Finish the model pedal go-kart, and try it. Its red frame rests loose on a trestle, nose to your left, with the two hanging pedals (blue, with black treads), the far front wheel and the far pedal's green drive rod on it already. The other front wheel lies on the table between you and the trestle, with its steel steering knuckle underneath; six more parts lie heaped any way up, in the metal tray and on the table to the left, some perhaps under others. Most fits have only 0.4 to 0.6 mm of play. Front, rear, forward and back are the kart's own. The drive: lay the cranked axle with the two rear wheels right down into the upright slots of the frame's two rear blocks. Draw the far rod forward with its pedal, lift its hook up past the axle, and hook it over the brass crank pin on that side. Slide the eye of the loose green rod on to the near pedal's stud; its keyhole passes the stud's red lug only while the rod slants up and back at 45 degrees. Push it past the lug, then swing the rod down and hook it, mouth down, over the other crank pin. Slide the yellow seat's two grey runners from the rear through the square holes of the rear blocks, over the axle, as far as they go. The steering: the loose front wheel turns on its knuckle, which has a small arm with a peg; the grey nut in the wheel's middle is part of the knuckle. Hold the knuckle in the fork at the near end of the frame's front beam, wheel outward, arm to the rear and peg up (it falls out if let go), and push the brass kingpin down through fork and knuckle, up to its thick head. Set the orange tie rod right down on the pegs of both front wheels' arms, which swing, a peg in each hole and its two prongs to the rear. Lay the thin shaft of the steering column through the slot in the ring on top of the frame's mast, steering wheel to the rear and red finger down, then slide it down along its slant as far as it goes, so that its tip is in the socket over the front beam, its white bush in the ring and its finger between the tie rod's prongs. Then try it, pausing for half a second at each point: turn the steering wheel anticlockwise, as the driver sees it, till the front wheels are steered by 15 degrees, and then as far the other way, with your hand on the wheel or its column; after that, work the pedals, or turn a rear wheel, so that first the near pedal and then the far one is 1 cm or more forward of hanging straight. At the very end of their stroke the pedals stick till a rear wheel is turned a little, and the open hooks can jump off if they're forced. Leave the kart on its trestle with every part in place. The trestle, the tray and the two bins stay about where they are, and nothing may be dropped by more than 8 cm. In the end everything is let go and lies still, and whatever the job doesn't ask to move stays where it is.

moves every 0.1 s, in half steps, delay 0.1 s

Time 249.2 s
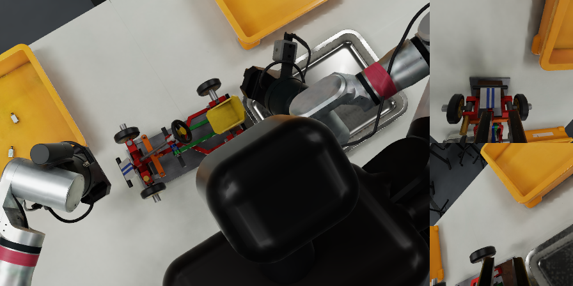C579 R516785346456569558587550506020e593714338 L437787293515597521446491584018e417724216

R429452444526466479500e424532510
R432448439530466476500e415530509
R445454445526468479500e421522504
R466468461516478486500e448512502
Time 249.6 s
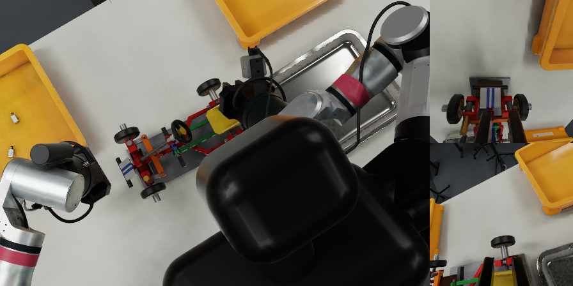C579 R504776336454565561588530536020e581719339 L437787293515597521446491584018e417724216

R486486484506492494500e478504500
R498498496
hold
hold
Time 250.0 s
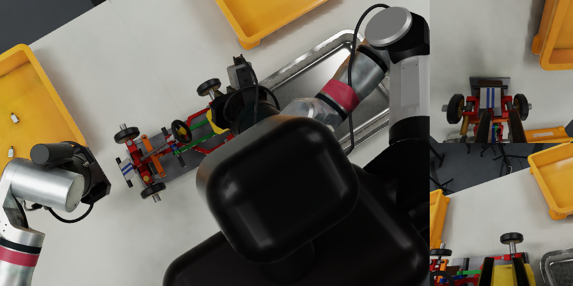C579 R502774334453564560588527540020e576721339 L437787293515597521446491584018e417724216

hold
R495508492e497514493
R487528468502498504500e488546478
R479550434505496508500e481582452
R478562405503496509500e477604428
R480554392502498511500e479602415
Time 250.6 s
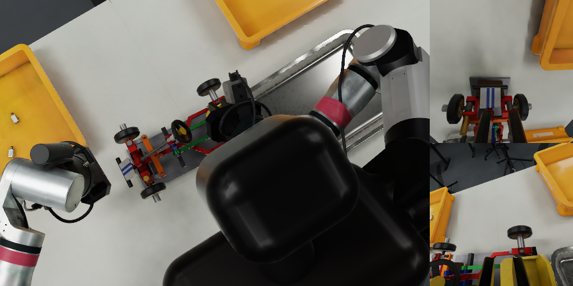C579 R498781323448559562585530542020e573733331 L437787293515597521446491584018e417724216

R485538398501498510500e485584416
R492520428500500507500e493552441
R499510468e499522473
R500504493
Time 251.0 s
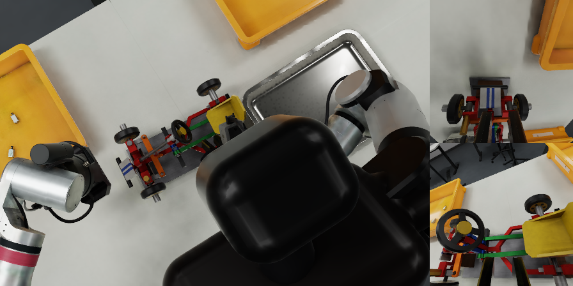C579 R495786309445555562584534543020e571745320 L437787293515597521446491584018e417724216

hold
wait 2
R498506496501498498500e499502497
R489524488507492493500e490510486
R476544478513486487500e479518474
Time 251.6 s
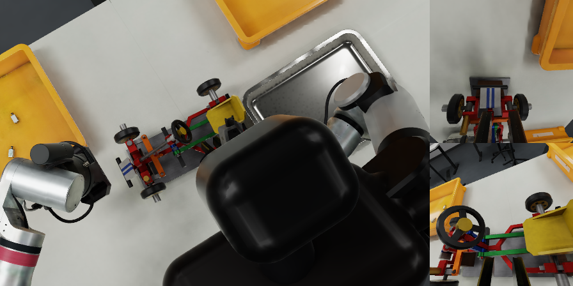C579 R495787309445555563583533544020e570746318 L437787293515597521446491584018e417724216

R469558468519482481500e467524462
R466562461525480480500e463526454
R463562457525478480500e462524452
R467554459524478482500e467520455
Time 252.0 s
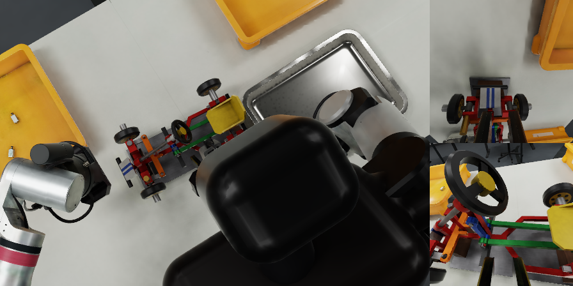C579 R488800302444553564579511561020e563751310 L437787293515597521446491584018e417724216

R473538468519482486500e473514464
R483524479512488493500e484508477
R492510490504496498500e492504490
R499504497
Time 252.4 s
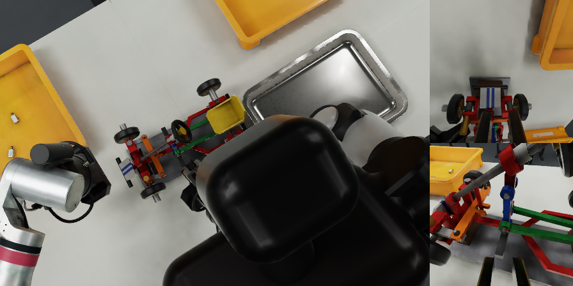C579 R484805297441550563573500568020e559753305 L437787293515597521446491584018e417724216

hold
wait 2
R495504504
R489508510
R486510510
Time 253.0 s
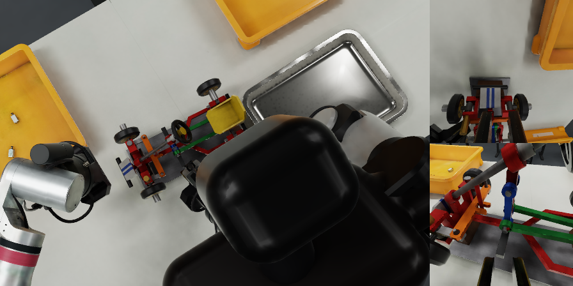C579 R483806298442551563574500568020e559753304 L437787293515597521446491584018e417724216

R486508510e506504494
R488504507e507504493
R491506506
R491506506
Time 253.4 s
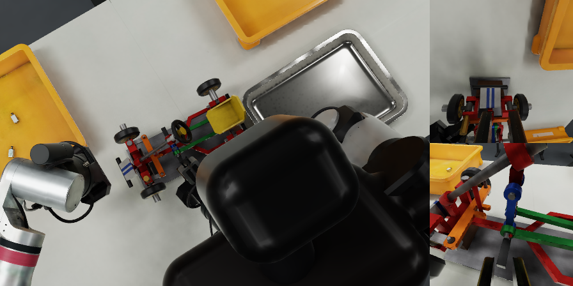C579 R481808300442551564574500568020e559753303 L437787293515597521446491584018e417724216

R491504506
R490502505
R490502505
R492502505
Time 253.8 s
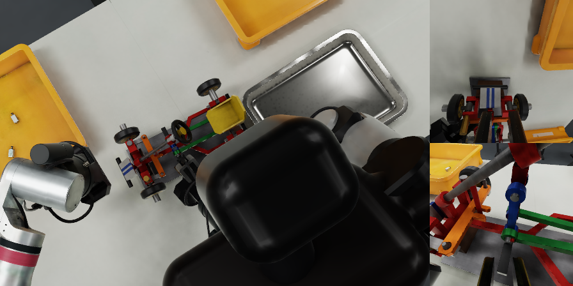C579 R479809301442551564574500568020e558753303 L437787293515597521446491584018e417724216

R492502505
R493500500
R492500497
R492498497
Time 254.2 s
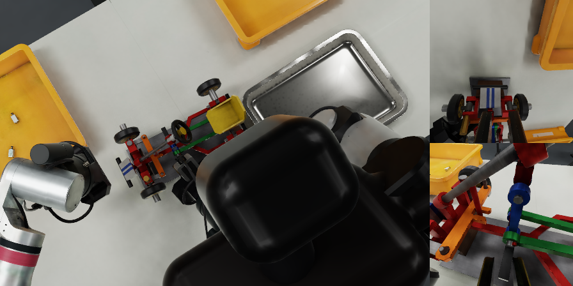C579 R478809301442551564574500568020e557753303 L437787293515597521446491584018e417724216

R492498497
R492498497
R492498497
R494498498
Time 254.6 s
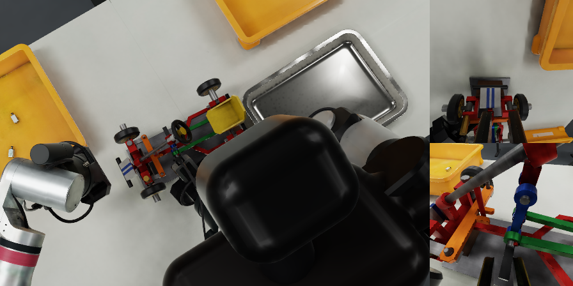C579 R478809301442551564574500567020e557753302 L437787293515597521446491584018e417724216

R494498498
R492498497
R492498497
R492498497e503504492
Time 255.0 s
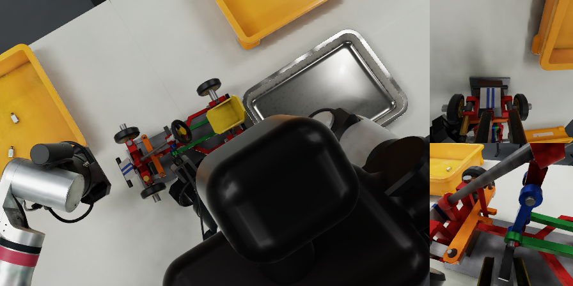C579 R477809300442551564574500567020e556754302 L437787293515597521446491584018e417724216

R492498497e503504492
R493500496
R493500496
R495500497
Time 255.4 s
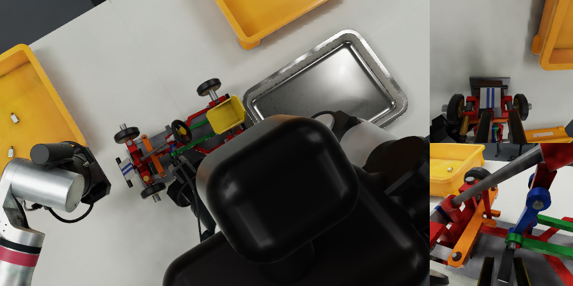C579 R476809300442551564574500567020e556754301 L437787293515597521446491584018e417724216

hold
hold
hold
hold
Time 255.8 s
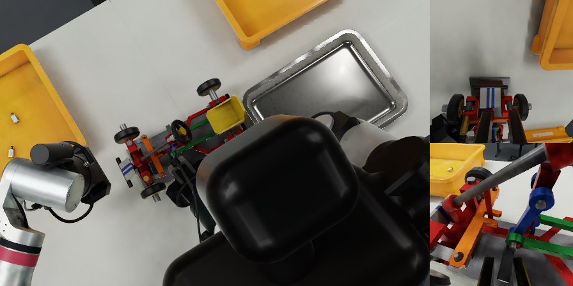C579 R476809300442551564574500568020e556754301 L437787293515597521446491584018e417724216

hold
hold
hold
hold
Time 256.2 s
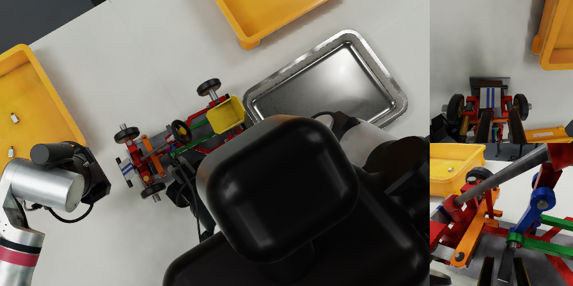C579 R475809300442551564574500568020e556754301 L437787293515597521446491584018e417724216

hold
hold
R505498503
R511498505
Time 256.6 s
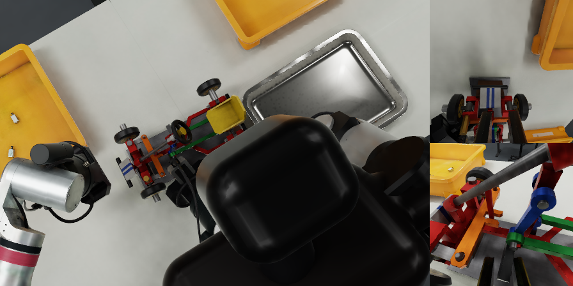C579 R475809300441551563574500568020e556754301 L437787293515597521446491584018e417724216

R515500507
R515502507
R515502507
R515502507
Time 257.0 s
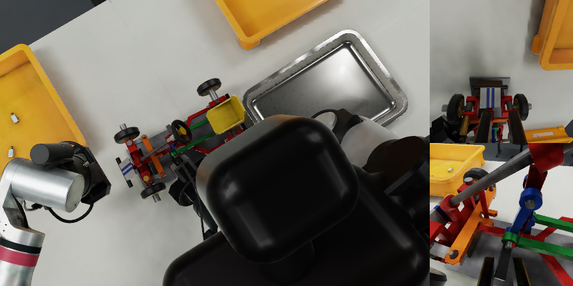C579 R477809301441550563573500568020e558754302 L437787293515597521446491584018e417724216

R512502508
R510502507
R511502505
R511502505
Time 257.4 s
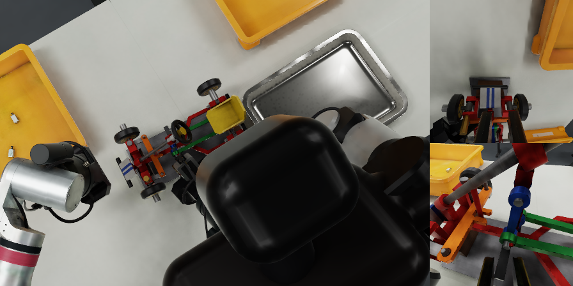C579 R479809302441550563573500568020e559754303 L437787293515597521446491584018e417724216

R511502505
R510500507
R508500505
R508502505
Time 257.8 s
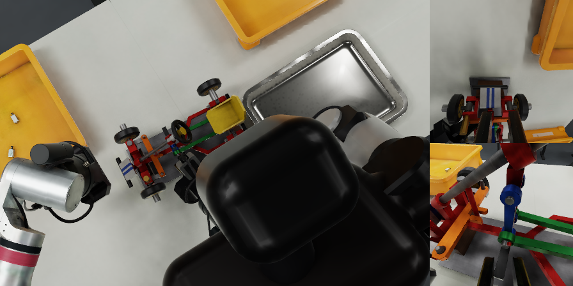C579 R480809302441550563573500568020e560754304 L437787293515597521446491584018e417724216

R508502505
R509502504
R509502504
R509502504
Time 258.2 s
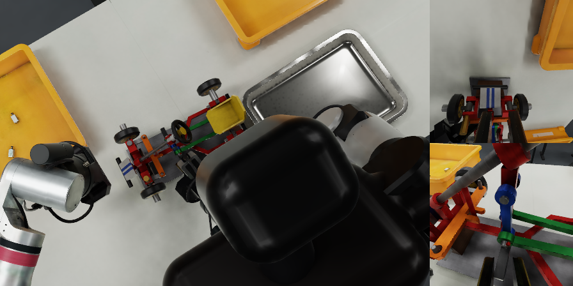C579 R481809302441550563573500568020e561753304 L437787293515597521446491584018e417724216

R508502505
R508502505
R508502505
R509502504
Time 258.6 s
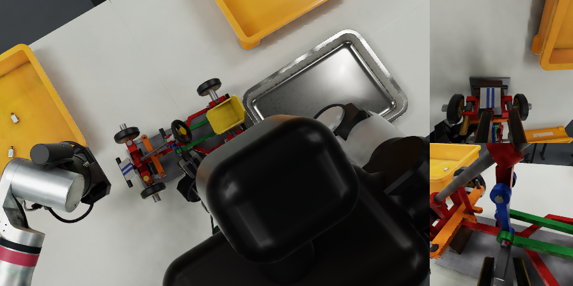C579 R481809303441550563573500568020e561753305 L437787293515597521446491584018e417724216

R509502504
R507502504
R505502503
R505502503
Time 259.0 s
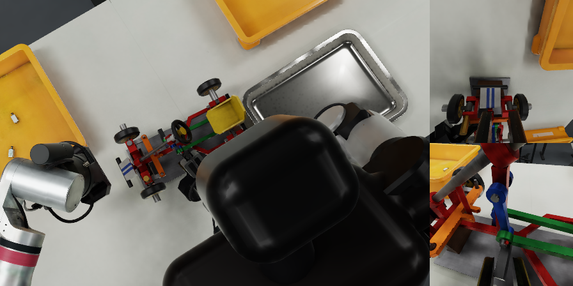C579 R482809303441550563573500568020e562753305 L437787293515597521446491584018e417724216

R505502503
R503502502
hold
hold
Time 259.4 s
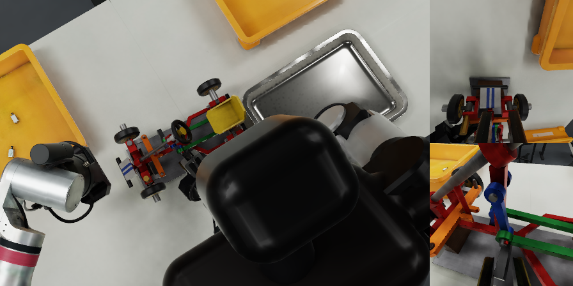C579 R482809303441550563573500568020e562753305 L437787293515597521446491584018e417724216

hold
hold
hold
hold
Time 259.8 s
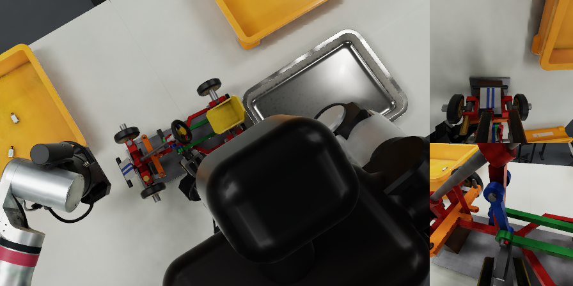C579 R482809303441550563573500568020e562753305 L437787293515597521446491584018e417724216

hold
hold
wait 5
R507494493
R513488484
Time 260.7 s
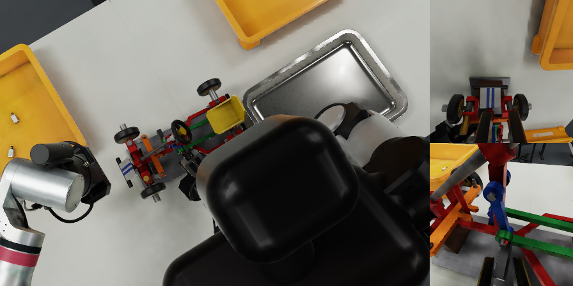C579 R483809303442551564574500567020e562753305 L437787293515597521446491584018e417724216

R514484478
R512482477
R511482479
R506488487
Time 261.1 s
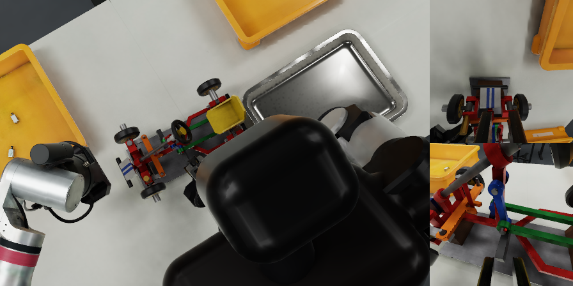C579 R486806299442551564574500567020e563754304 L437787293515597521446491584018e417724216

R500494496
R497496501
R496498500
R496498500e508502495
R497498498e508502495
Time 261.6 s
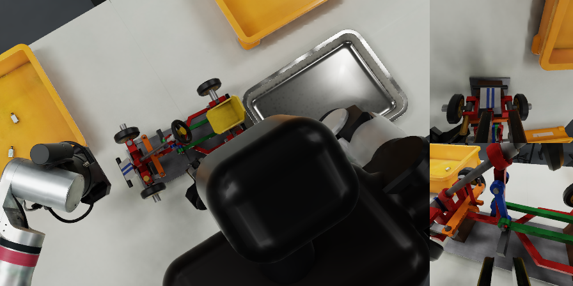C579 R486805298441550563573500568020e564754304 L437787293515597521446491584018e417724216

hold
hold
hold
R497482501e495494511
R497454501e480484530
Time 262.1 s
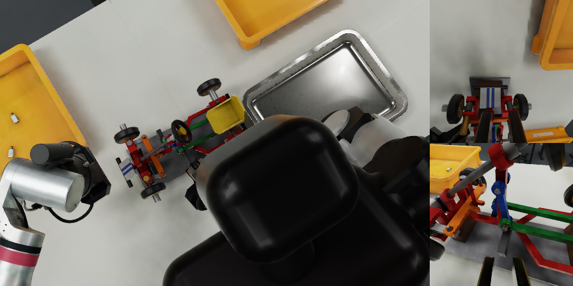C579 R486804298442551564574500568020e564754304 L437787293515597521446491584018e417724216

R499448502e475480534
R499472502e487488520
R500494500
hold
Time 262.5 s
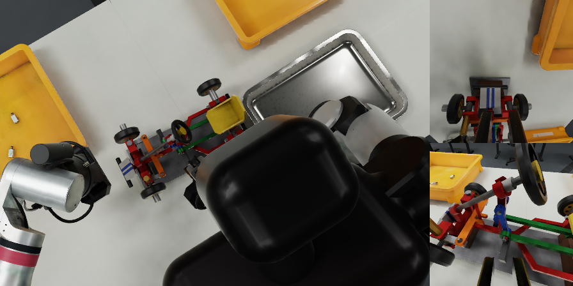C579 R486798298441550563574500568020e561752308 L437787293515597521446491584018e417724216

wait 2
R522496514e525496514
R561486542e569486537
R575484546e583480542
R500500500500500500500
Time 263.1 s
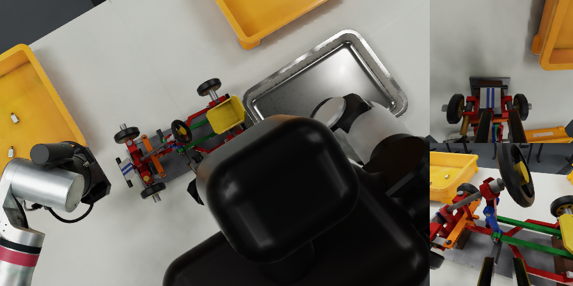C579 R491795303441549564574500568020e563751310 L437787293515597521446491584018e417724216

R500500500500500500500
R485498479
R489500488
R495500497
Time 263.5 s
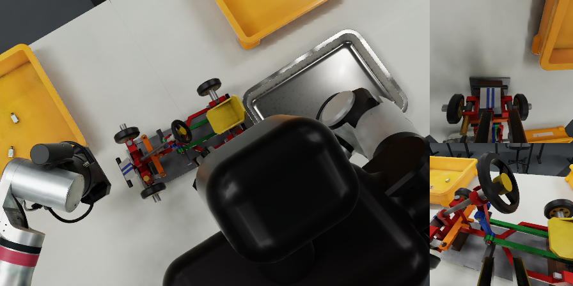C579 R490795303441549564574500568020e566750312 L437787293515597521446491584018e417724216

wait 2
R497500501
R494500501
R493500500
R492500502e517510485
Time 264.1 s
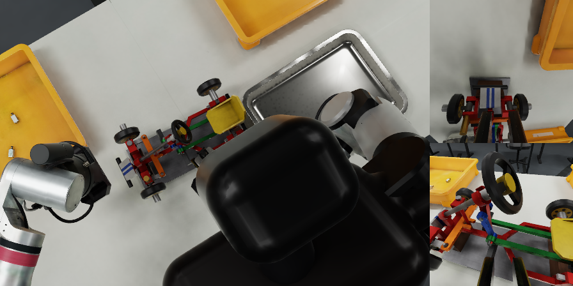C579 R489795303441549564574500568020e566751311 L437787293515597521446491584018e417724216

R493500503e521512483
R501502503
R498502503
R496502502
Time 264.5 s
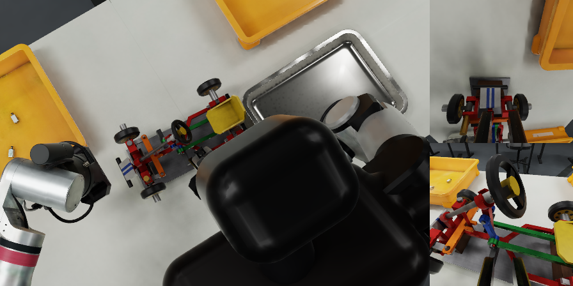C579 R488795303441549564574500568020e568752309 L437787293515597521446491584018e417724216

R494500501e510506488
R494500501e514508485
R497502501
R497500501
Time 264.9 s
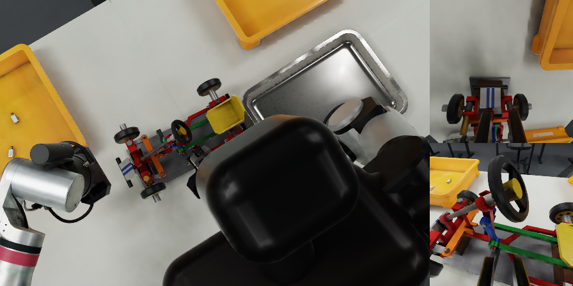C579 R487796304441549564574500568020e569753308 L437787293515597521446491584018e417724216

R496500500
hold
Re507504493
Re507504493
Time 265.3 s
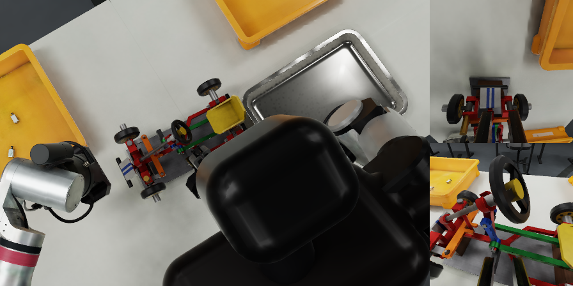C579 R487795304441549564573500568020e569753307 L437787293515597521446491584018e417724216

hold
hold
hold
hold
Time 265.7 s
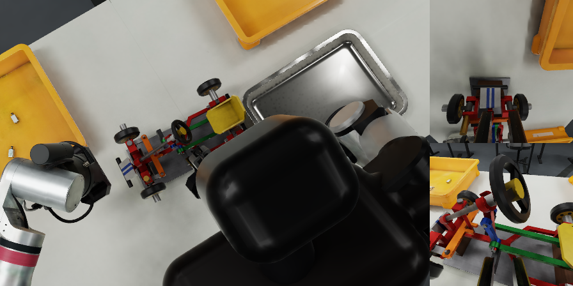C579 R487796304441549564574501568020e570753307 L437787293515597521446491584018e417724216

hold
hold
hold
hold
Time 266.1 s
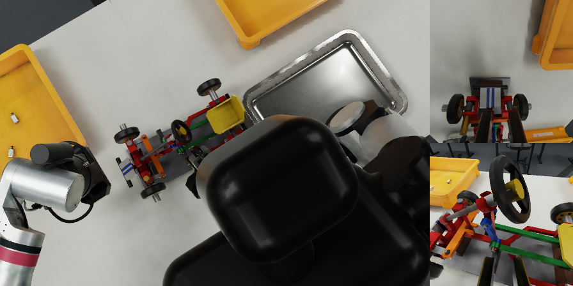C579 R487796304441549564574500568020e570753307 L437787293515597521446491584018e417724216

hold
hold
hold
hold
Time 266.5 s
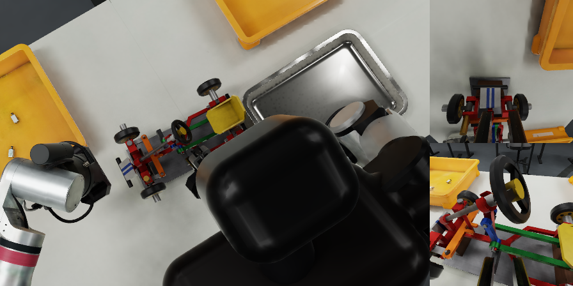C579 R487796304441549564574500568020e570753306 L437787293515597521446491584018e417724216

hold
hold
hold
hold
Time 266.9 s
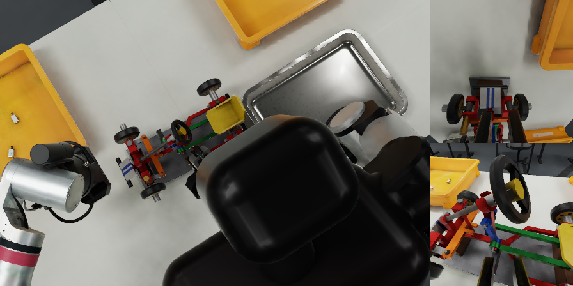C579 R487796304441549564574500568020e570753306 L437787293515597521446491584018e417724216

done
